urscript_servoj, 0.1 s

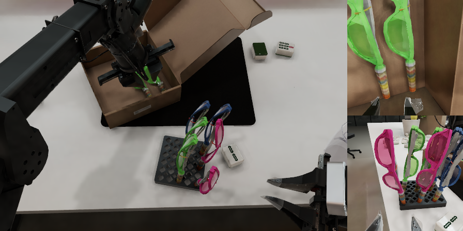R joints -10 83 7 44 -80 -33, 217 -170 105, 32 94 -10, 95 -32 2, 28. L joints -24 145 139 -71 9 -44, 482 55 68, 11 -25 -96, 32 -91 28, 22. Camera 72 3 603, 51 -1 -86, -1 -100 0
servoj([-0.1776, 1.4465, 0.1240, 0.7730, -1.4021, -0.5778]) # right
rq_move(174) # right
servoj([-0.4231, 2.5220, 2.4273, -1.2329, 0.1620, -0.7723]) # left
rq_move(192) # left

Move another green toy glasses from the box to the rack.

servoj([-0.4179, 2.5738, 2.5147, -1.3106, 0.1391, -0.8260]) # left
rq_move(193) # left
